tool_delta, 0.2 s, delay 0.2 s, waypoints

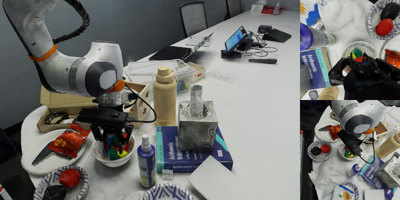R -140 496 494, -4 98 -18, -98 -1 19, 48. Camera 558, -2 53 85, 100 4 0

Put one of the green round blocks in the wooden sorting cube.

R504500509500500499500
